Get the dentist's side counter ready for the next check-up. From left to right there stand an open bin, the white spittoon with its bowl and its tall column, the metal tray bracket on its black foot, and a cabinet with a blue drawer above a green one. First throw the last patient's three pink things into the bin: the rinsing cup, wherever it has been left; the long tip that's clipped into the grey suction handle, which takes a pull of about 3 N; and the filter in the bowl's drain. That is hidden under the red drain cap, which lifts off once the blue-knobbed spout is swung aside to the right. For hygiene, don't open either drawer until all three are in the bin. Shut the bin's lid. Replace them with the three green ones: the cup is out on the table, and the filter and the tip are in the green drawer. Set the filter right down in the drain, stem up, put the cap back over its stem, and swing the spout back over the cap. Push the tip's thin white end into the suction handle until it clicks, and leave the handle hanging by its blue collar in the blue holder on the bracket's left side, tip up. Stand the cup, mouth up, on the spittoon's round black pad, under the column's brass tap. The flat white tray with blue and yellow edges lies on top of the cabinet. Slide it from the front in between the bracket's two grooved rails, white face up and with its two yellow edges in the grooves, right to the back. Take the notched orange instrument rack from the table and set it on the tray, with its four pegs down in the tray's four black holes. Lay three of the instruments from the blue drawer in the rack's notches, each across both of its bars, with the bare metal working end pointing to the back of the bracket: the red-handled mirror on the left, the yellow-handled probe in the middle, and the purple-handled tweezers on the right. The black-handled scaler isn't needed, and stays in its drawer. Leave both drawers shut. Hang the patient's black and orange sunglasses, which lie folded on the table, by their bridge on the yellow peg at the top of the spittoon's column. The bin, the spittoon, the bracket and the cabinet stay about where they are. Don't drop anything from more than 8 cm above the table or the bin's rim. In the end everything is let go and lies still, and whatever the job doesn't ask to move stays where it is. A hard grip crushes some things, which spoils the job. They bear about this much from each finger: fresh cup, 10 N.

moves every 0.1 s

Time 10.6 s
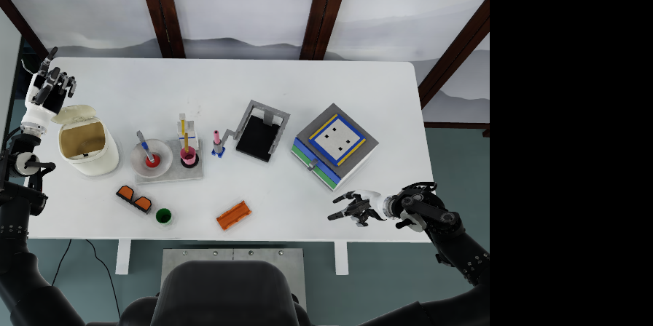C569 R560751313405530508529575559090e604661256 L395696388538424553467542584095e387702273

L502498500e499499500
L509492500500502499500e498495500
L518485500499505498500e496490500
L528480499498508498500e494484499
L534480496497509497500e492480498
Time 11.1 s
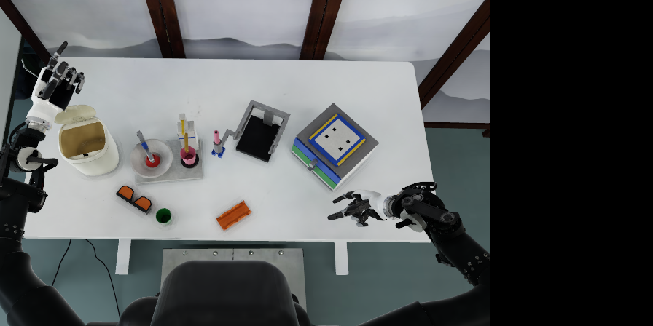C569 R560751313405530508529575559090e604661256 L404690387539424552476546586095e385697273

L539484492494511497500e490477496
L542491488490512496500e490475493
L542498483487511495500e489474491
L541509478484511495500e489474489
L537518473481510495500e490474487
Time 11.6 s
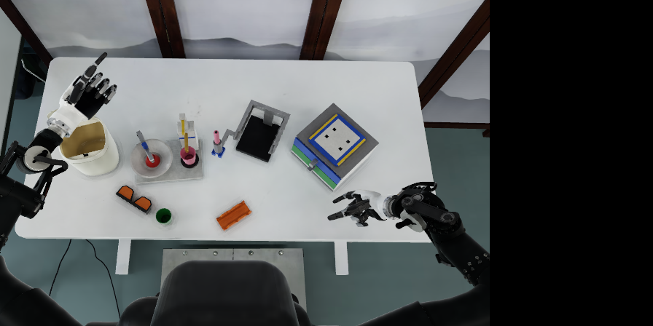C569 R560751313405530508529575559090e604661256 L425690379542432560498566575095e380685269

L532526468479509495500e490476485
L527531464478507494500e491478484
L522534462477506494500e492480484
L518533462478505494500e494483485
L514529464480503494500e495486486
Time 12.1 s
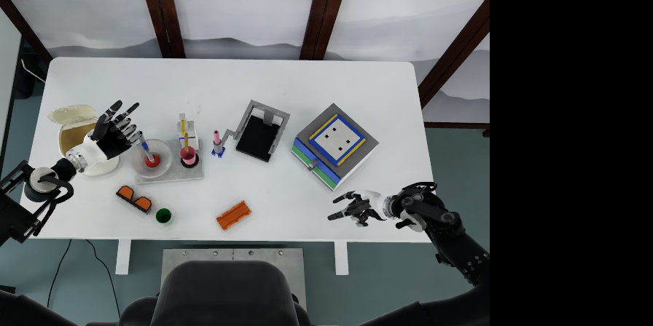C569 R560751313405530508529575559090e604661256 L437706361543455578514589543095e376675262

L511525468483502495500e496490487
L508518474487502496500e497493490
L504510484492501497500e498496494
L501504494e499498498
hold
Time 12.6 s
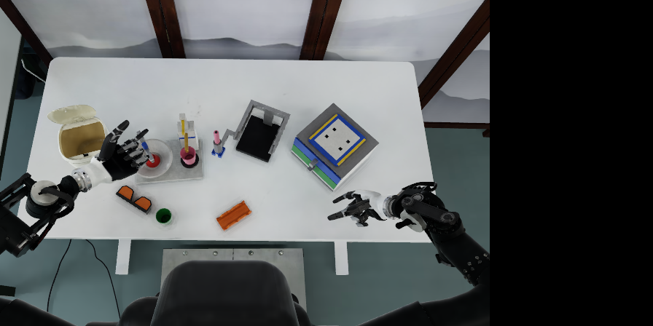C569 R560751313405530508529575559090e604661256 L440712352543466584520594528095e375672258

hold
hold
hold
L501503501499499499500e501501502
L504512503494498496500e502506506
L509525505487498492500e504514512
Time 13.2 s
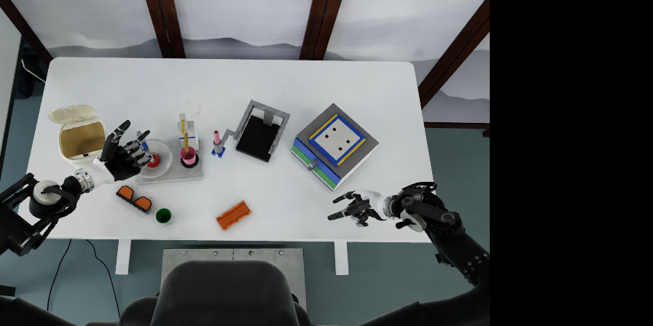C569 R560751313405530508529575559090e604661256 L441716353539470587523595522095e376674260

L513536506481497487500e506521517
L518545505476495482500e507529519
L523552501472494477500e509537518
L527555496470493473500e511544514
L529556492468492469500e512550509
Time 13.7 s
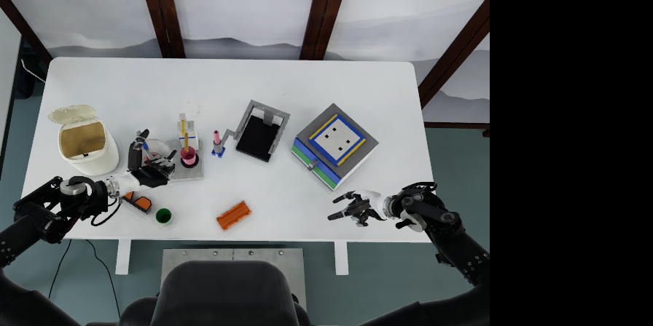C569 R560751313405530508529575559090e604661256 L451740354523503597560579483095e380691267

L529552488467490466500e514553502
L526547486467489466500e514552495
L521541486470489466500e515549489
L515533488474488468500e515543486
L509527490478489473500e513535485
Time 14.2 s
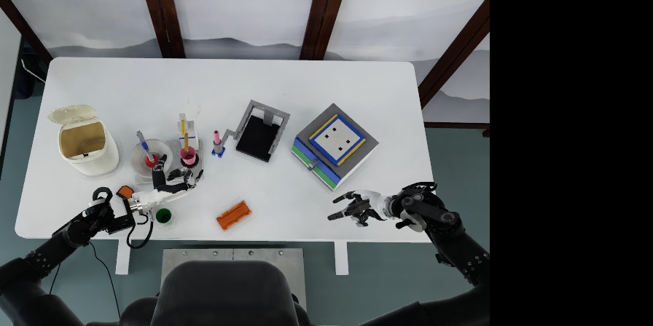C569 R560751313405530508529575559090e604661256 L461761348518543589595517472095e386714264

L505520493484491480500e511526486
L501512496491494488500e507516491
L501504498497497495500e503506496
hold
hold
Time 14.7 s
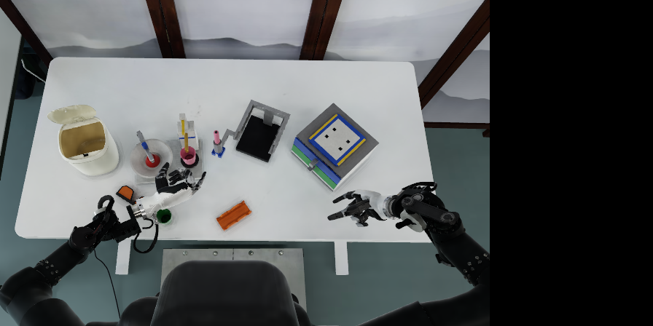C569 R560751313405530508529575559090e604661256 L462764346519550585598500479095e389720261

hold
hold
L501501504500501500460
L500501508500501500460
L500500511500500500483
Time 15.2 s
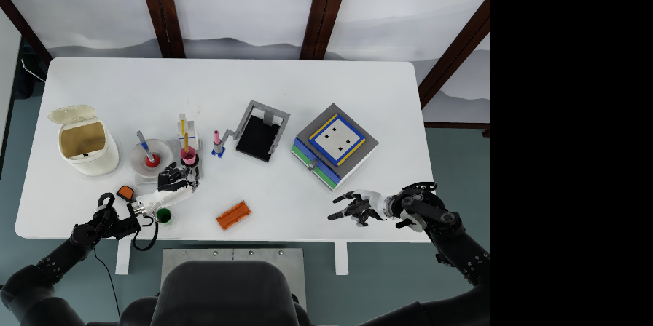C569 R560751313405530508529575559090e604661256 L462765348519550584598499478055e390721262

L501500510
L501499514500500500518
L501499519500500500518
L501498521501500500510e514505510
L502498520e514505510
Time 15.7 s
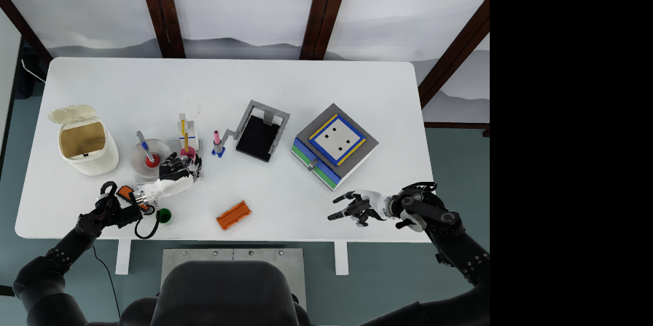C569 R560751313405530508529575559090e604661256 L463765356520550584597500477065e395722267

L501501513
L501504505
L500504501
L500502500
L500501500500500500460
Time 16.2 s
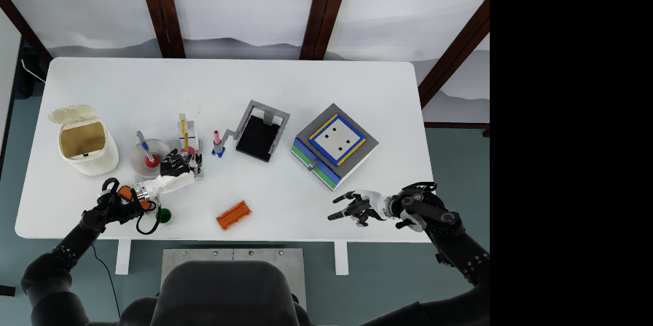C569 R560751313405530508529575559090e604661256 L463766358519550585598499478056e397723268

L500501500500500500460
L500500500500500500460
L500500500500500500466
L500500500500500500466
L500500500500500500466
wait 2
L500497500
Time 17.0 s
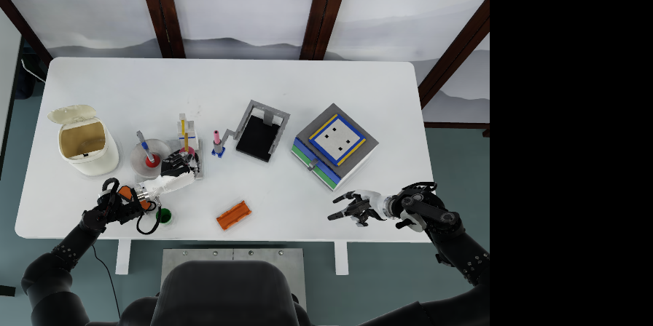C569 R560751313405530508529575559090e604661256 L463766358520550584598499478038e397723268

L500493500
L498494492
L497497485
L497500483
L497499492
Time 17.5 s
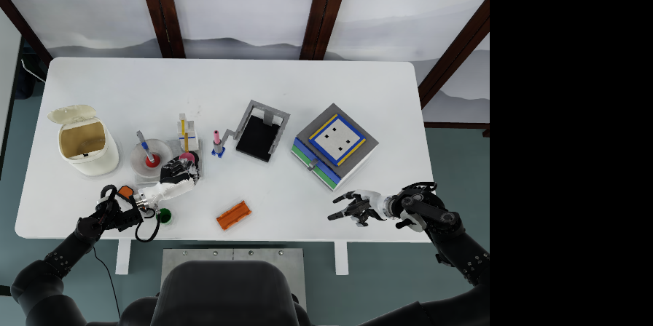C569 R560751313405530508529575559090e604661256 L463765352520550584597499477038e393722264

L497499494
L498499493
L498499492
L498499493
L498499494
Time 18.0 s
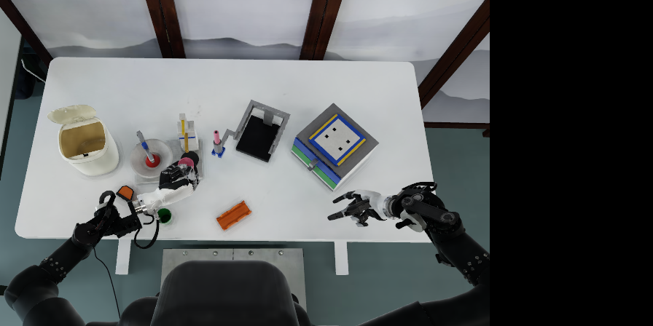C569 R560751313405530508529575559090e604661256 L463765349520550584597499478038e391722262

L498499494
L498499495
L498499497
L498499500
L498500501
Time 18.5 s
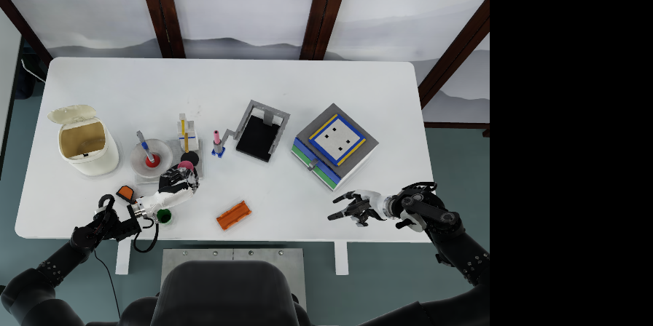C569 R560751313405530508529575559090e604661256 L462765347520550584597499478038e389721260

L498499501
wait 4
L485491506502499502490e493494497
L454468515506496506490e478480490
L433447519509495510490e468468484
L445452513508497510490e474471485
L475477505504499505490e488486492
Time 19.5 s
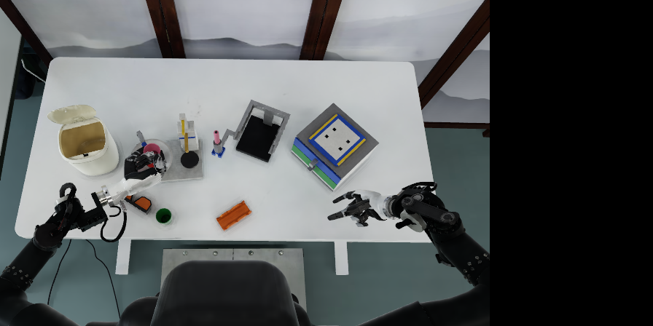C569 R560751313405530508529575559090e604661256 L441748353510542590598512483038e380712255

L495496500
hold
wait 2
L496499502500498501490e500501499
L485497510500494503490e500503497
L468492521500489505490e501506496
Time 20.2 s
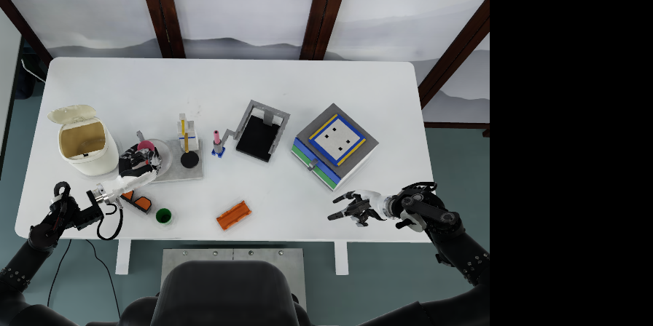C569 R560751313405530508529575559090e604661256 L436747355503543590598517489038e380712254

L453489526499484506490e502508494
L441488525498481505490e503510492
L432489520496479505490e503511491
L430492512495480504490e503510491
L436493504495482502490e503509492
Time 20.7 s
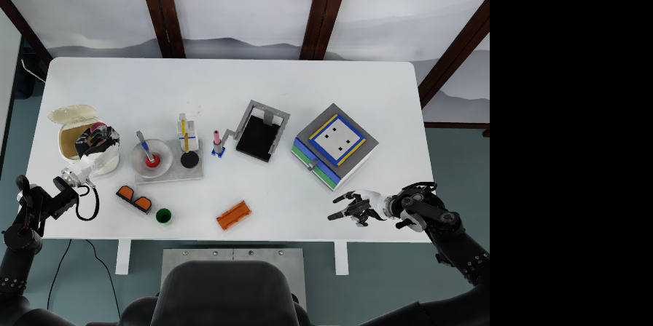C569 R560751313405530508529575559090e604661256 L403742365468547582594527520038e381717250

L448497498495485501490e502507493
L469498497497491500490e502504496
L488500499499497499490e501502499
hold
hold
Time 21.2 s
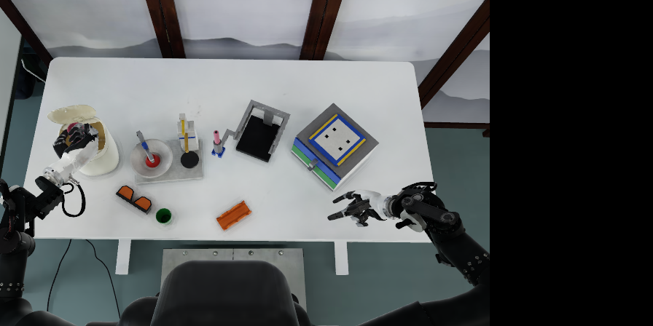C569 R560751313405530508529575559090e604661256 L392742364459550576591529529038e381718249

hold
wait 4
L501499500500500500530
L500499500500500500530
L500500500500500501523
L500500500500499501506
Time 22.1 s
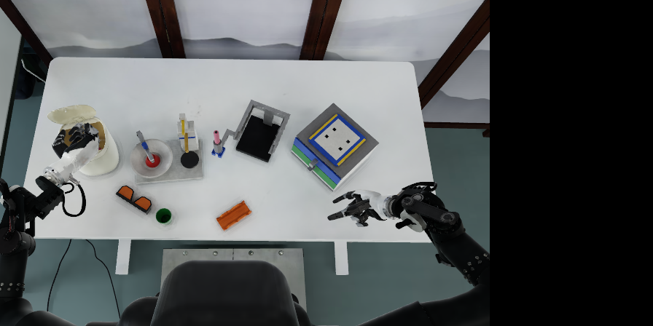C569 R560751313405530508529575559090e604661256 L392741364459550576591529530057e381718249

hold
hold
hold
L500498499
L500495500
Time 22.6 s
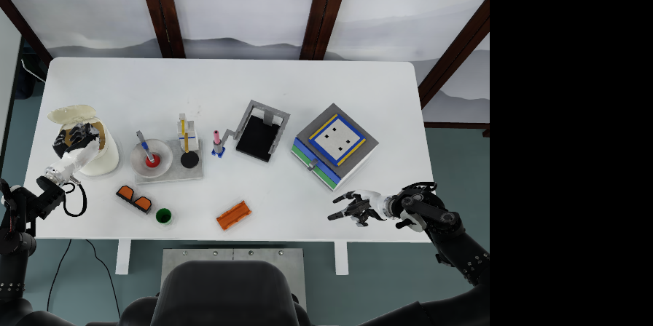C569 R560751313405530508529575559090e604661256 L393741364459550576591529530057e381718249

L499490500500500500461
L499487501500500500461
L499490501501500500483
L499495501
hold
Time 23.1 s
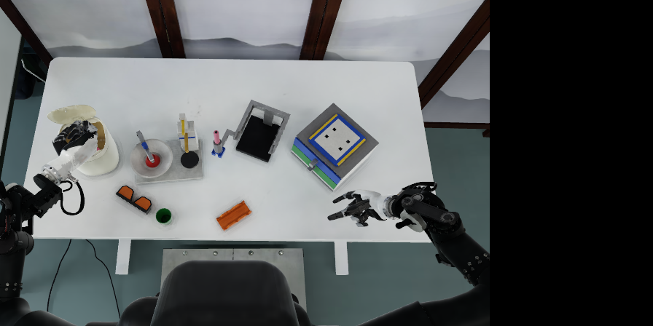C569 R560751313405530508529575559090e604661256 L393738364460550576591529529020e380717249

hold
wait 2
L501496502500501503500e499498502
L507488508502503510500e498492508
L515475515505507520500e496485515
L519463520508510528500e495478520
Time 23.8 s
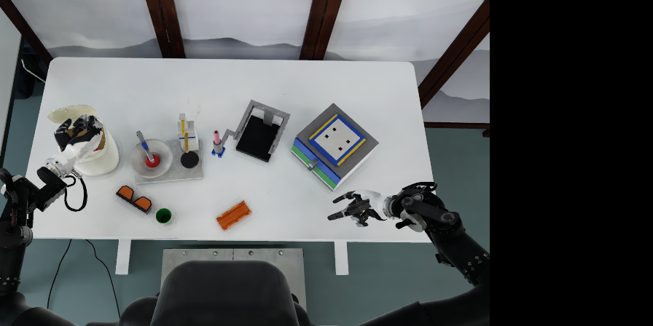C569 R560751313405530508529575559090e604661256 L396731369455537581585546525020e379712253

L520452521511510534500e494471522
L520444520514509537500e494466520
L519438517516509539500e495464518
L516436513516508538500e496464514
L514440507516506534500e496466509
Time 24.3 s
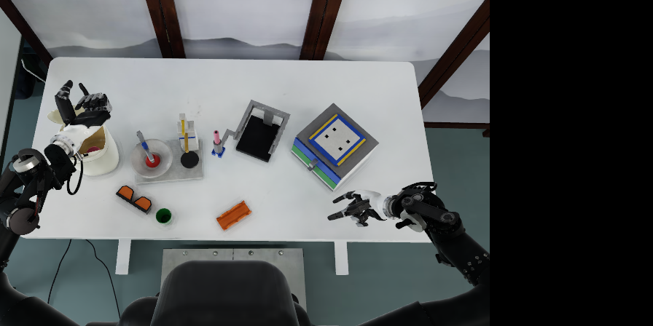C569 R560751313405530508529575559090e604661256 L405702377461484591543584533020e377697262

L511448503515504529500e497471505
L509461500511503522500e498478502
L505476499507501513500e499487501
L502491500503500505500e500494500
hold
